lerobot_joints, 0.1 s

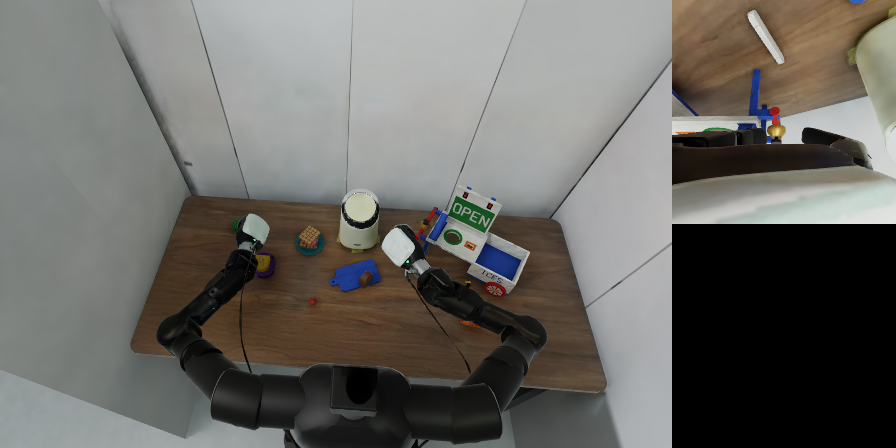R joints -42 -42 55 -23 -92 5 35, 508 -147 154, 60 -34 -72, 50 87 1, 32, tips -42 128 170, -41 186 164, -32 123 100, -54 126 97, -74 129 93. L joints -34 50 -41 0 79 12 -38, 532 362 59, 18 49 -85, 94 -33 1, 53, tips 12 116 182, 14 192 175, 16 127 110, 35 129 106, 53 131 102. Camera -137 25 1165, 57 4 -82, 6 -100 0
{"right_j1.pos": -42.5, "right_j2.pos": -42.0, "right_j3.pos": 54.7, "right_j4.pos": -22.5, "right_j5.pos": -91.6, "right_j6.pos": 5.5, "right_j7.pos": 35.0, "right_grip.pos": 34, "right_thumb_x.pos": -42.5, "right_thumb_y.pos": 128.5, "right_thumb_z.pos": 170.2, "right_index_x.pos": -41.3, "right_index_y.pos": 185.5, "right_index_z.pos": 164.1, "right_middle_x.pos": -32.2, "right_middle_y.pos": 122.7, "right_middle_z.pos": 99.5, "right_ring_x.pos": -54.0, "right_ring_y.pos": 126.1, "right_ring_z.pos": 97.3, "right_little_x.pos": -73.6, "right_little_y.pos": 128.9, "right_little_z.pos": 93.4, "left_j1.pos": -33.9, "left_j2.pos": 49.7, "left_j3.pos": -40.7, "left_j4.pos": -0.3, "left_j5.pos": 79.2, "left_j6.pos": 12.2, "left_j7.pos": -38.4, "left_grip.pos": 55, "left_thumb_x.pos": 12.3, "left_thumb_y.pos": 116.4, "left_thumb_z.pos": 181.8, "left_index_x.pos": 13.5, "left_index_y.pos": 191.7, "left_index_z.pos": 175.3, "left_middle_x.pos": 16.4, "left_middle_y.pos": 127.0, "left_middle_z.pos": 109.6, "left_ring_x.pos": 34.7, "left_ring_y.pos": 129.2, "left_ring_z.pos": 105.9, "left_little_x.pos": 52.8, "left_little_y.pos": 130.6, "left_little_z.pos": 102.2}

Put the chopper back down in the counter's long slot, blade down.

{"right_j1.pos": -42.5, "right_j2.pos": -42.0, "right_j3.pos": 54.7, "right_j4.pos": -22.5, "right_j5.pos": -91.6, "right_j6.pos": 5.4, "right_j7.pos": 35.0, "right_grip.pos": 41, "right_thumb_x.pos": -42.4, "right_thumb_y.pos": 128.8, "right_thumb_z.pos": 170.1, "right_index_x.pos": -41.3, "right_index_y.pos": 185.3, "right_index_z.pos": 164.1, "right_middle_x.pos": -32.2, "right_middle_y.pos": 122.7, "right_middle_z.pos": 99.4, "right_ring_x.pos": -54.0, "right_ring_y.pos": 126.1, "right_ring_z.pos": 97.3, "right_little_x.pos": -73.6, "right_little_y.pos": 128.9, "right_little_z.pos": 93.4, "left_j1.pos": -34.5, "left_j2.pos": 48.0, "left_j3.pos": -40.6, "left_j4.pos": 1.4, "left_j5.pos": 79.8, "left_j6.pos": 13.3, "left_j7.pos": -40.4, "left_grip.pos": 65, "left_thumb_x.pos": 12.2, "left_thumb_y.pos": 117.2, "left_thumb_z.pos": 181.7, "left_index_x.pos": 13.5, "left_index_y.pos": 191.0, "left_index_z.pos": 175.3, "left_middle_x.pos": 16.4, "left_middle_y.pos": 127.0, "left_middle_z.pos": 109.6, "left_ring_x.pos": 34.7, "left_ring_y.pos": 129.2, "left_ring_z.pos": 105.9, "left_little_x.pos": 52.8, "left_little_y.pos": 130.6, "left_little_z.pos": 102.2}
